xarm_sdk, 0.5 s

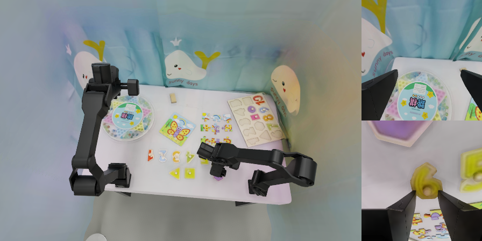R 137 -141 20, 32 -10 -94, 29 96 0, 30. L 351 316 299, 78 2 -62, 2 -100 -1, 86. Camera -149 42 953, 46 1 -89, 5 -100 1
right.set_servo_cartesian([136.8, -140.5, 20.2, -179.9, 19.8, 163.4])
right.set_gripper_position(294)
left.set_servo_cartesian([350.8, 315.6, 299.3, -179.0, -51.7, 0.5])
left.set_gripper_position(850)

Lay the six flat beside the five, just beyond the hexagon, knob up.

right.set_servo_cartesian([137.2, -141.3, 33.6, -179.9, 19.7, 163.2])
right.set_gripper_position(681)
left.set_servo_cartesian([350.7, 315.7, 299.5, -178.9, -51.7, 0.5])
